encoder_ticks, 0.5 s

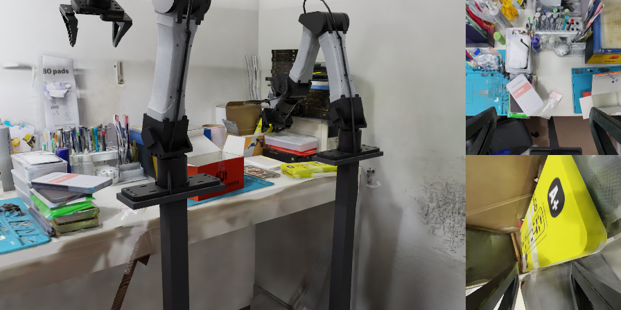R joints -12 112 47 22 2 8, 444 -378 108, 71 -18 -68, -32 -94 -8, 54. L joints 13 77 98 -84 6 11, 274 326 410, 46 1 -89, 1 -100 0, 98. Camera -758 692 375, 78 -58 -22, -60 -80 0
1912,3319,2582,2301,2068,2139,54,2194,2926,3167,1089,2111,2177,98

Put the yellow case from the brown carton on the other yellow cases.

1912,3333,2612,2303,2069,2139,55,2194,2926,3167,1089,2111,2177,98
